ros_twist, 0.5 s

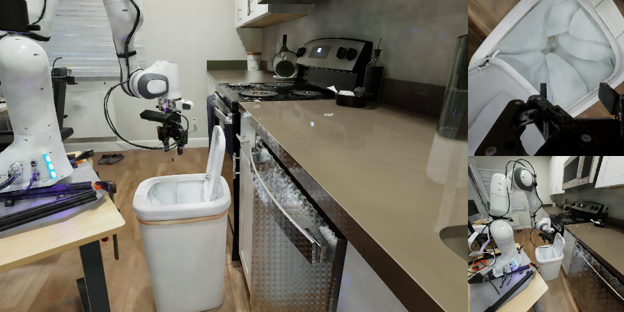R 432 53 -168, 0 1 -100, -39 92 1, 68. Camera 2 -997 218, 53 77 -34, 82 -57 0

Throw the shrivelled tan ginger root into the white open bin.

twist: {linear: {x: -0.001, y: 0.000, z: 0.008}, angular: {x: 0.00, y: 0.00, z: 0.00}}
gripper: {position: 0.070}
